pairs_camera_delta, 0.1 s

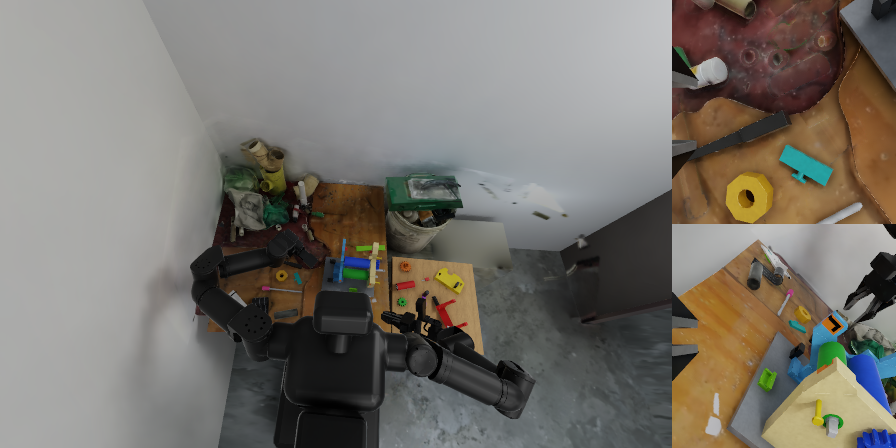R 213 396 1267, -85 -15 50, 52 -27 81, 12. L -206 133 1370, -15 31 94, -63 71 -33, 39. Camera 1424, 2 -47 -88

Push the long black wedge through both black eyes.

R: position x=+0 y=+0 z=+0 rotation rx=+0.0 ry=+0.0 rz=-0.1 grip=-1 | L: position x=-27 y=+8 z=+19 rotation rx=-0.9 ry=-5.2 rz=-7.6 grip=-1
